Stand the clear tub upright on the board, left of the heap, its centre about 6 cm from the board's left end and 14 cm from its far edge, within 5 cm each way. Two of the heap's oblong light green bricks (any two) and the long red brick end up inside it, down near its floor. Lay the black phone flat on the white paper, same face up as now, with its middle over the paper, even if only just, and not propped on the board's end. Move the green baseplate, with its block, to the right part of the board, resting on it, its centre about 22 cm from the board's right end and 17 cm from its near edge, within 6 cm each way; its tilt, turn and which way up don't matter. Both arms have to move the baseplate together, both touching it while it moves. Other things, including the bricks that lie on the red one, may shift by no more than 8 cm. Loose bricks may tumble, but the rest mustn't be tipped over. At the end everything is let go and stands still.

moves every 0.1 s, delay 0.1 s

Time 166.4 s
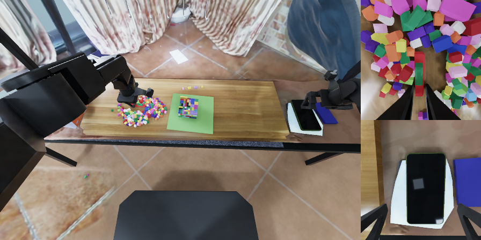C561 R641639344499597526600501498100e623570259 L448652356499600500491500400015e432558302

L500499500500500499495
L499497502
L500495501
L500491501503500500500
L500489501505500498500
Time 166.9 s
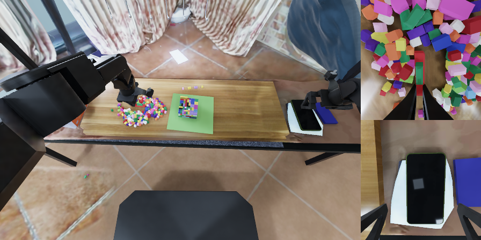C561 R641639344499597526600501498100e623570259 L448650357497600502491502400008e428559300

L500493498510501497500
L500501491513500497500
L505504487515502495500
L505501490517502496500
L506498493518502497500
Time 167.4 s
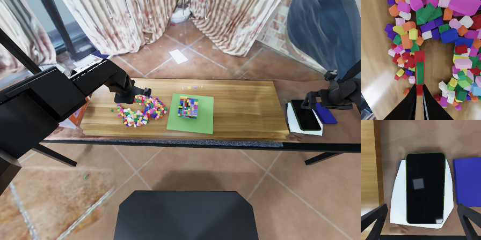C561 R641639344499597526600501498100e623570259 L447647358501596528492528404008e413564289

L505499492518502498500
L503501490518502498500
L502503489517502498500
L500504489508501498500
L500505490
